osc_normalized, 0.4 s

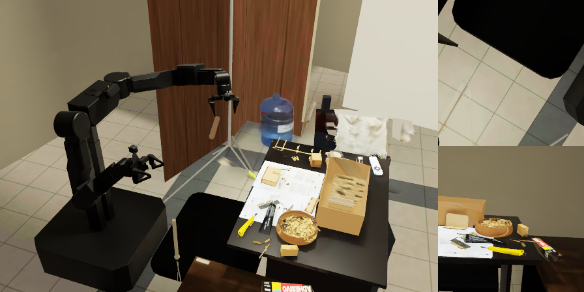R 547 -267 165, 98 -9 20, -10 -99 8, 99. L 688 232 195, 18 -29 -94, -86 -50 -1, 99. Base. Camera 1234 -1477 1220, -26 78 -56, 95 32 0

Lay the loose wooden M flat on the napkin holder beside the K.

[0.000, 0.000, 0.000, 0.000, 0.000, 0.000, -0.98, 0.000, 0.000, 0.000, 0.000, 0.000, 0.000, -0.98, 0.126, 0.006, 0.000]
